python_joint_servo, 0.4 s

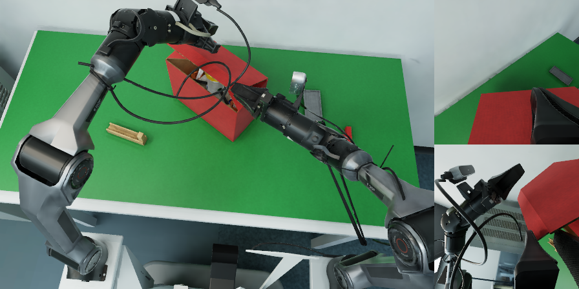R joints 23 91 -43 -48 -53 108, 342 -27 253, 52 85 -2, 22 -16 -96, 30. L joints -21 107 -107 -22 45 27, 477 43 293, 59 -53 -61, -67 -74 0, 0. Camera -30 1 861, 38 2 -93, 7 -100 0
right.servo_j([0.400, 1.580, -0.757, -0.834, -0.922, 1.881])
right.gripper.move(0.030)
left.servo_j([-0.374, 1.869, -1.864, -0.386, 0.780, 0.477])
left.gripper.move(0.000)

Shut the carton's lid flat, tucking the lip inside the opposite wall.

right.servo_j([0.415, 1.588, -0.764, -0.811, -0.907, 1.877])
right.gripper.move(0.000)
